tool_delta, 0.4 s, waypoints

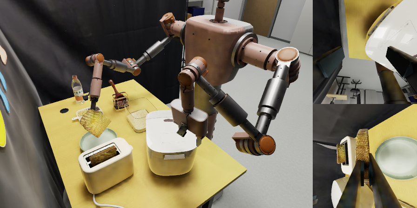R -322 611 815, -7 71 -70, -36 64 68, 6. L 134 562 586, 15 98 15, -69 0 73, 78. Camera 847, 0 56 83, 100 0 0

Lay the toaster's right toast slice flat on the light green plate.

R478572555501498503498 L500503500500501500500
